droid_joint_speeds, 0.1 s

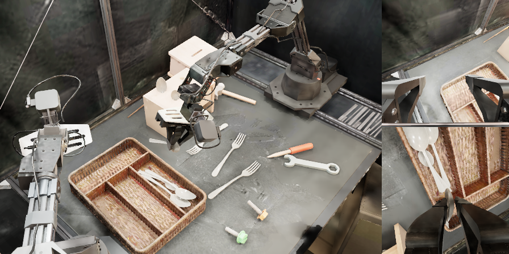R joints -3 31 -26 -7 64 -73, 58 115 160, 11 37 -92, 27 88 39, 8. L joints 53 -52 56 10 36 -9, 229 330 220, 66 -38 -65, -50 -87 0, 60. Camera -464 611 917, 49 -53 -69, -74 -67 0

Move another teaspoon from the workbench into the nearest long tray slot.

[0.19, 0.38, -0.18, -0.43, -0.07, 0.23, 1.00, 0.00, 0.00, 0.00, 0.00, 0.00, 0.00, 0.00]
